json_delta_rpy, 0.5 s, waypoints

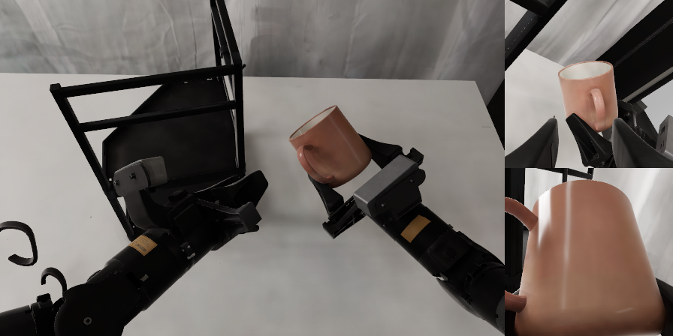R 348 -121 240, 79 61 -6, 60 -76 24, 82. L 259 8 305, 78 -60 -18, -32 -63 71, 40. Camera -6 -10 707, 59 2 -81, 3 -100 0

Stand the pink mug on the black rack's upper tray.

{"right": {"position": {"x": -8.9, "y": -3.5, "z": 17.1}, "rotation": {"roll": -1.1, "pitch": -8.4, "yaw": -1.8}, "grip": 0.60}, "left": {"position": {"x": -4.9, "y": -33.5, "z": -8.2}, "rotation": {"roll": -2.0, "pitch": 3.7, "yaw": 0.7}}}
